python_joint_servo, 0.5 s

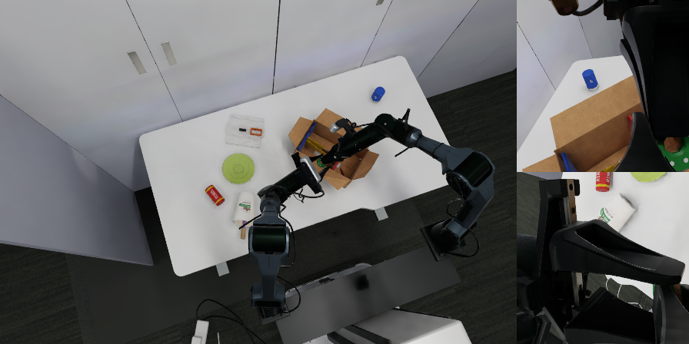R joints 21 109 -75 57 54 -32, 338 -9 293, -1 74 -68, 35 -63 -69, 9. L joints -21 108 -46 62 -57 -12, 333 4 289, 31 -92 -25, -94 -24 -25, 38. Camera 48 321 1455, 26 -9 -96, -32 -95 0
right.servo_j([0.362, 1.895, -1.309, 0.989, 0.951, -0.555])
right.gripper.move(0.009)
left.servo_j([-0.373, 1.893, -0.810, 1.091, -0.995, -0.202])
left.gripper.move(0.038)

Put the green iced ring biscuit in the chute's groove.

right.servo_j([0.363, 1.894, -1.306, 0.988, 0.950, -0.554])
right.gripper.move(0.006)
left.servo_j([-0.375, 1.893, -0.812, 1.091, -0.995, -0.202])
left.gripper.move(0.046)
